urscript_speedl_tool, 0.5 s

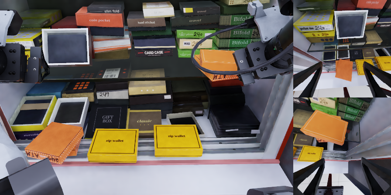R 244 195 428, 12 68 72, 97 -25 7, 89. L -265 192 429, 4 54 84, 100 0 -4, 98. Camera 495, 0 52 85, 100 1 0

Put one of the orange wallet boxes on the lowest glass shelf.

speedl(in_tool([0.073, -0.120, -0.007, -0.53, 0.12, -1.08]), a=5) # right
rq_move(63) # right
speedl(in_tool([0.000, 0.000, 0.000, 0.00, 0.00, 0.00]), a=5) # left
rq_move(0) # left
